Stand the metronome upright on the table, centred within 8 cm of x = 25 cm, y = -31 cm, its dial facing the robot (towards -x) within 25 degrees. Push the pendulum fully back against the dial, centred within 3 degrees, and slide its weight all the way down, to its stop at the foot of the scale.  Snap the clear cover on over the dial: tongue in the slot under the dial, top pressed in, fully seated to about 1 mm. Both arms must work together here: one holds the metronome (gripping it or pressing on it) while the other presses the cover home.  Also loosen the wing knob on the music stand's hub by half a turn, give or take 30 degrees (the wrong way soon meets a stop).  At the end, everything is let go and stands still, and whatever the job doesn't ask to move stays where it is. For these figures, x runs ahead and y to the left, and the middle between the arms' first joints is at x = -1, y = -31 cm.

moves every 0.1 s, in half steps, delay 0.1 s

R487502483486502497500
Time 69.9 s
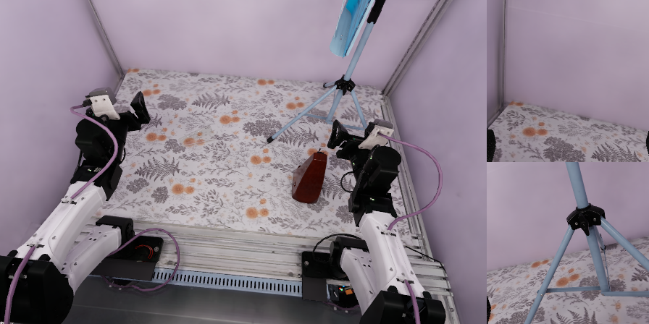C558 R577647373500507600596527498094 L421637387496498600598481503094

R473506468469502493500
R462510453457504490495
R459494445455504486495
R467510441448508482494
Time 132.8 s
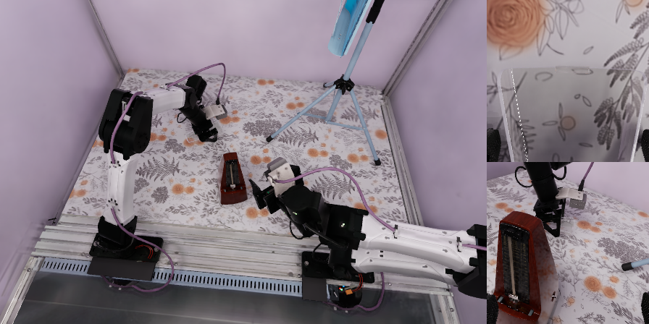C558 R517658341455531584585485551084 L473709413533593516543500410085

L500494502500500500484
L500494502500500500484
L502494502500500500484
L502494502502500500484
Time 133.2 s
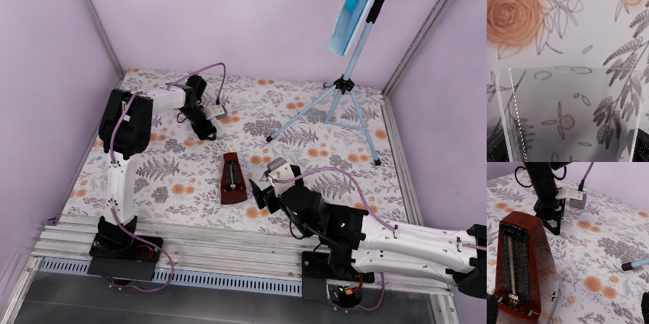C558 R517658341455531584585485551084 L472709413533593515543500410070

L502496504502500498492
L500498502502500498492
L502498502502500498492
hold
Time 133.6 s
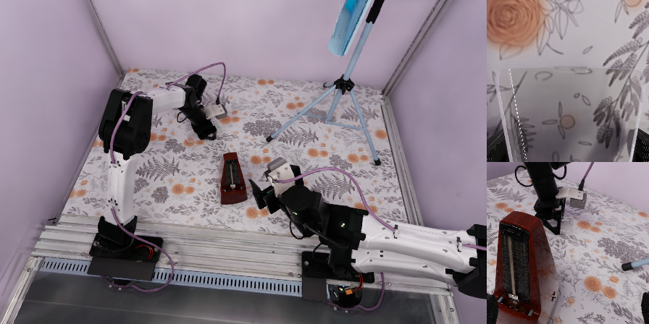C558 R517658341455531584585485551084 L472708413533593515543500410070

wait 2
R502486500512492499500 L500476502
R504472502524482496500 L500456500
R504460500536476495500 L508438501496496498490
R504460496542472493500 L516422503494494497490
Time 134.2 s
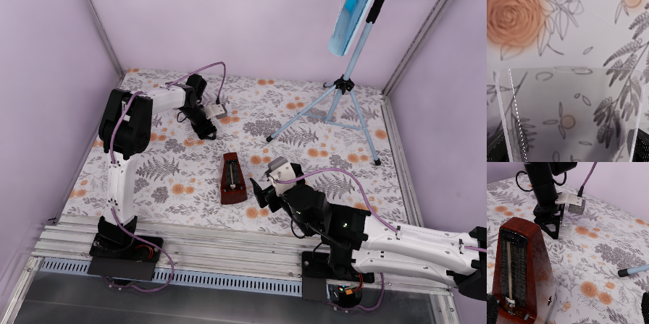C558 R518654342454526585584481551084 L473708413533593515543499410070

R495470490545472486500 L535416505485482491490
R491472487547472484500 L550428494473474486490
R493472485549474484500 L558444479461468485490
R497464482551476486500 L561468465451466484490
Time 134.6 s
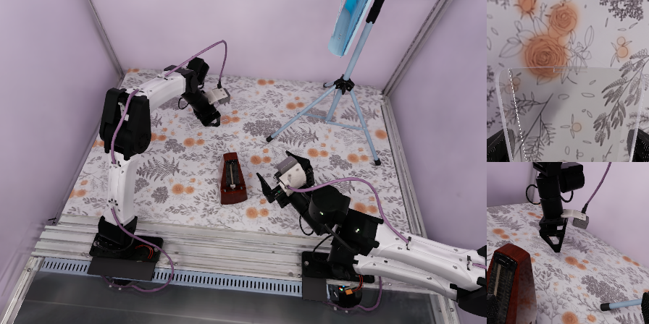C558 R521647342447509584579468553084 L478692419536591519550498414070

R498462480553480486500 L556492447441464485490
R498462478553480486500 L551498436435462485490
R500466476553484486500 L548486430437462485490
R502466474553486486500 L550474430439462485490
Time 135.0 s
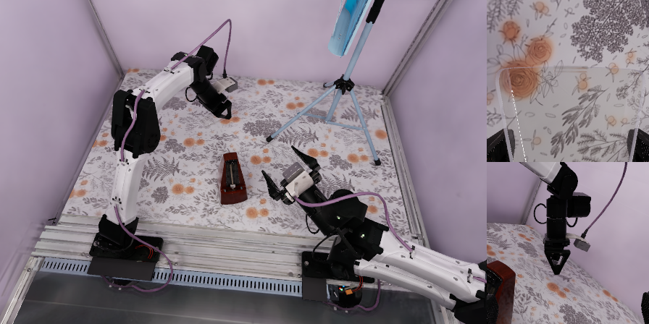C558 R523640341443492582574452547084 L486685416542590509563479425070

R494480476539486489500 L552468421441462485490
R488494481525488490500 L551468417439462487490
R485506487513490493500 L549472410439464487490
R483514489507490493500 L547464410439464487490
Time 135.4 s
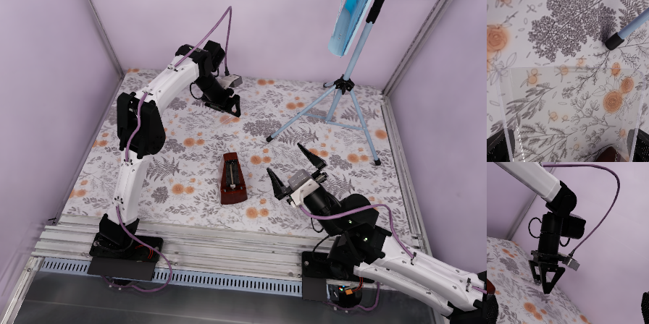C558 R525634339442480579572442539084 L494677408548588499572460444070

R483518491504490496500 L534476429453474490490
R483520491502490496500 L532462429455474490490
R485518493502492496500 L532448425459474489490
R492510495502494498500 L528446431465478489490
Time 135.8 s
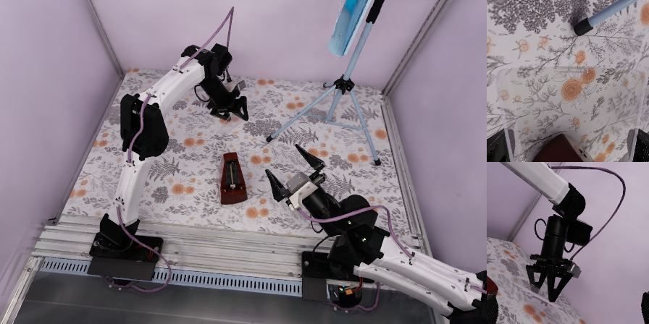C558 R524635338439480577570440539084 L499675400551585488578448464070

R496502498 L531436419463480489490
L531436413459478487490
L525450418459480489490
L527454411457480492490
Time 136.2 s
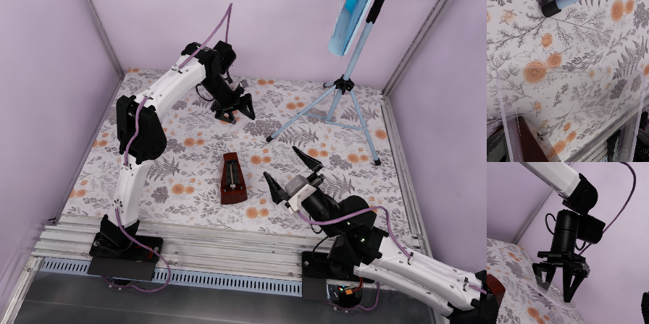C558 R523636337437479575568439540084 L504667391557581483578441480069

R502504502 L529448413457480490490
R502504502 L529450417461482491490
R500504502 L531446415461482489490
R500504502 L533444415461482489490
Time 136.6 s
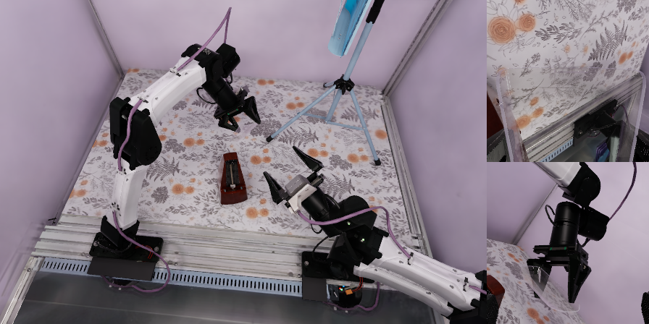C558 R523636337437479575569439540084 L508661381561576476578437498069

R500504502 L533446417461482489490
R502504502 L535444415459484489490
L535444415459484489490
L533448417459484489490
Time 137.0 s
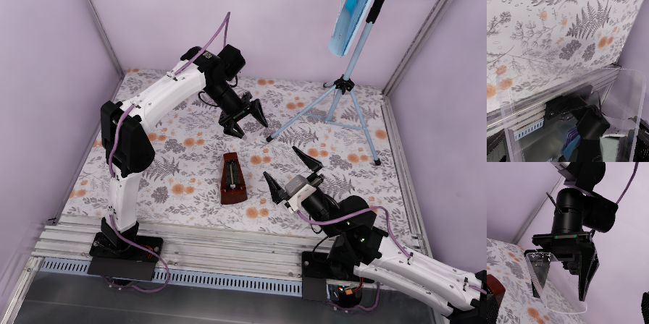C558 R523636337437479575568439540084 L512653370565570471575436514069

L525460438467488491490
L522464446471490492490
L520468456475492492490
L518474454475494494490
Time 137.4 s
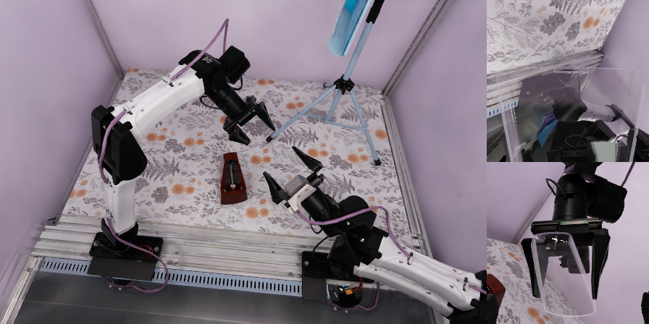C558 R523636337437479575568439540084 L516647361569565467572436527069

L516476454477496494490
L515476459479498494490
L511480465484500495490
L509482469484500495490
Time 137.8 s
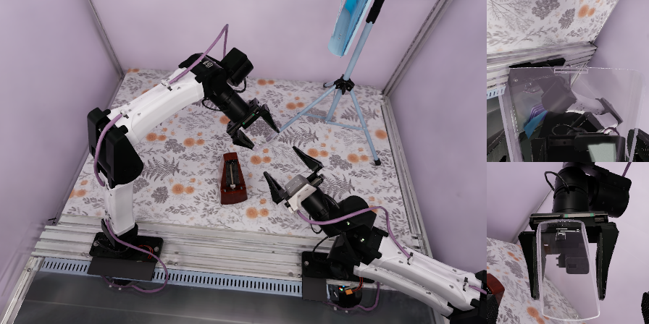C558 R523636338438479575569439540084 L518644356571561465571438534069

L510486471486500495490
L508484471486500495490
L507484469488500495490
L506486473490502495490
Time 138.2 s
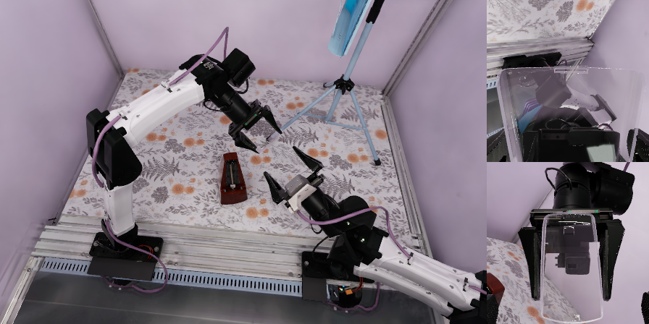C558 R523636338438479575569439540084 L520643354572560464570440538069

L504490478492504495490
L503494484492504495490
L501496486494504497490
L501496486494504497490
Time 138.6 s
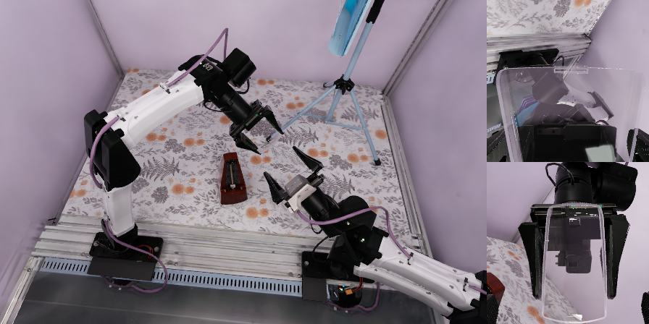C558 R523636338438479575568439540084 L520642353572559464569440540069

L501498486494504497490
L499498486494504497490
L499498490
L500496494
